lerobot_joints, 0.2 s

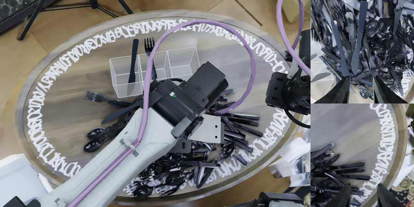R joints -16 70 58 -60 3 10, 245 -311 162, 28 -14 -95, -45 -89 0, 29. L joints -55 103 90 -69 -4 50, 221 -59 156, 14 -6 -99, -96 25 -15, 25. Camera 68 12 805, 32 -7 -95, -21 -98 0
{"right_j1.pos": -16.0, "right_j2.pos": 70.3, "right_j3.pos": 58.4, "right_j4.pos": -60.2, "right_j5.pos": 3.4, "right_j6.pos": 10.3, "right_grip.pos": 32, "left_j1.pos": -54.7, "left_j2.pos": 103.0, "left_j3.pos": 89.9, "left_j4.pos": -69.5, "left_j5.pos": -4.4, "left_j6.pos": 50.2, "left_grip.pos": 28}

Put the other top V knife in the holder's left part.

{"right_j1.pos": -22.0, "right_j2.pos": 71.7, "right_j3.pos": 60.6, "right_j4.pos": -64.3, "right_j5.pos": 1.2, "right_j6.pos": 5.4, "right_grip.pos": 33, "left_j1.pos": -60.0, "left_j2.pos": 111.1, "left_j3.pos": 96.9, "left_j4.pos": -70.3, "left_j5.pos": -8.9, "left_j6.pos": 52.0, "left_grip.pos": 29}
